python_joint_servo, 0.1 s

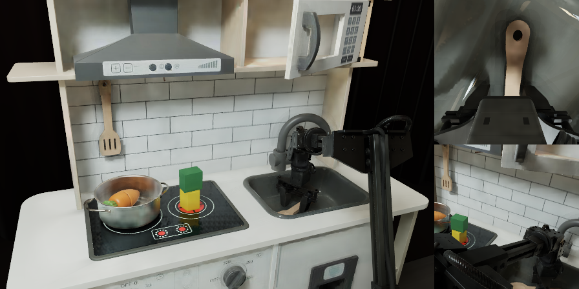R joints -20 28 -9 -1 71 45, 371 -138 -43, 0 0 -100, -90 -43 0, 34. Camera -196 334 391, 83 -40 -38, -42 -91 3
arm.servo_j([-0.349, 0.485, -0.164, -0.022, 1.245, 0.780])
arm.gripper.move(0.034)

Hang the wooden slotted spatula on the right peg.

arm.gripper.move(0.036)
